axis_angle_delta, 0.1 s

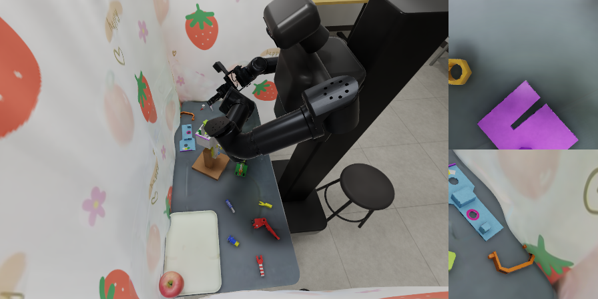R 307 -253 185, 71 0 -71, -46 -77 -45, 38. L 217 -68 66, -1 -1 -100, -89 46 1, 51. Camera 323 575 956, -5 -56 -83, -100 10 0

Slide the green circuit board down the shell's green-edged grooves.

right position: 0.0 0.0 0.0; gripper: 3.8
left position: 0.0 0.0 -0.8; rotation: 0.26 -0.17 -0.95 1.1; gripper: 5.0
